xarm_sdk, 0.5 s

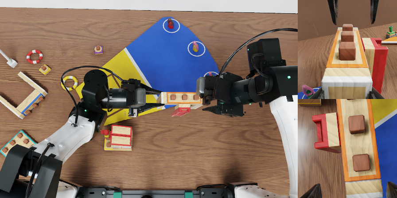R 256 -136 260, 15 55 -82, 99 -5 14, 53. L 269 -11 230, 3 -100 -5, -98 -2 -20, 31. Camera 15 40 893, 36 -3 -93, 0 -100 3
right.set_servo_cartesian([256.1, -135.5, 260.3, 170.2, -33.2, 92.4])
right.set_gripper_position(447)
left.set_servo_cartesian([268.8, -10.9, 229.6, -104.3, -78.2, -164.4])
left.set_gripper_position(261)

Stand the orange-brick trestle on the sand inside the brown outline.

right.set_servo_cartesian([259.9, -132.7, 263.6, 166.7, -32.1, 97.3])
right.set_gripper_position(454)
left.set_servo_cartesian([265.5, -3.8, 226.8, -103.3, -77.8, -164.2])
left.set_gripper_position(174)
